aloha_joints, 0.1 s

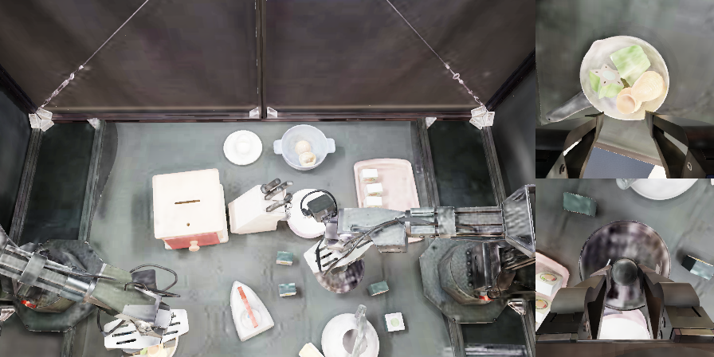R joints -7 -2 26 5 70 54, 16 -166 104, -9 -8 -99, -45 89 -3, 27. L joints -17 -3 37 -15 62 -112, -141 232 75, -18 14 -97, 19 -97 -17, 44. Camera -169 1 1036, 38 -1 -92, -2 -100 1
[-0.299, -0.052, 0.653, -0.271, 1.083, -1.962, 0.69, -0.119, -0.033, 0.461, 0.086, 1.229, 0.940, 0.43]

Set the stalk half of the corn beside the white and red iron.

[-0.305, -0.051, 0.644, -0.270, 1.092, -1.970, 0.68, -0.080, 0.060, 0.431, 0.063, 1.229, 0.538, 0.00]
